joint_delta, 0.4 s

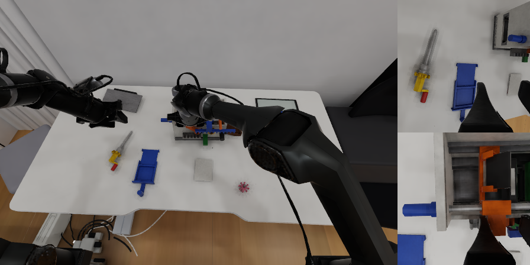R joints 45 143 -114 -20 50 51, 428 39 119, 35 1 -94, 3 -100 0, 40. L joints 7 101 -56 -40 39 26, 366 256 206, 28 -36 -89, 7 -92 39, 42. Camera 22 -2 684, 54 2 -84, 3 -100 0

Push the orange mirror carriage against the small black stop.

R497425551514514484501 L426500536473459577488
